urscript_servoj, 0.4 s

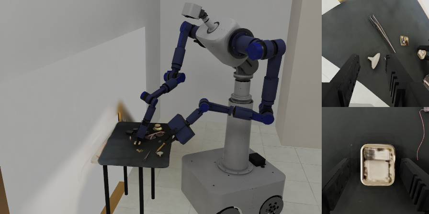R joints -19 112 65 -47 -28 70 65, 531 -43 21, 33 -17 -93, -45 -89 0, 45. L joints 49 98 -61 -100 13 57 -51, 426 196 113, 63 -27 -73, 21 -84 49, 23. Camera 1007 1675 898, -32 -88 -34, -94 34 0
servoj([-0.3354, 1.9576, 1.1388, -0.8284, -0.4864, 1.2158, 1.1429]) # right
rq_move(114) # right
servoj([0.8492, 1.7166, -1.0621, -1.7384, 0.2238, 0.9876, -0.8875]) # left
rq_move(183) # left

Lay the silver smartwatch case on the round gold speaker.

servoj([-0.3295, 1.9593, 1.1420, -0.8008, -0.4926, 1.1947, 1.1589]) # right
rq_move(116) # right
rq_move(179) # left
